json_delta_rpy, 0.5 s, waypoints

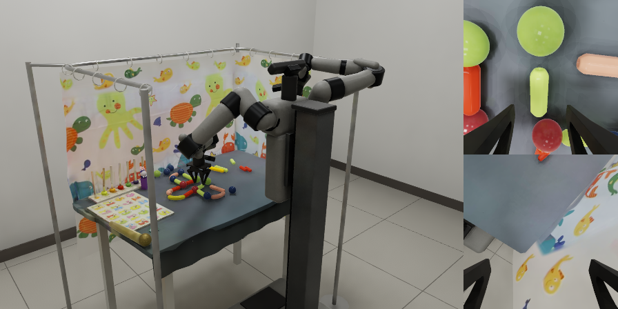R 198 -251 360, 29 1 -96, 62 -76 18, 89. L 387 151 40, 0 -1 -100, -95 -30 0, 47. Camera -1063 1170 821, 72 -60 -34, -64 -77 0

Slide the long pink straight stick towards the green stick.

{"left": {"position": {"x": 2.8, "y": -0.5, "z": 86.0}, "rotation": {"roll": -0.3, "pitch": -0.1, "yaw": -0.1}, "grip": 1.00}}
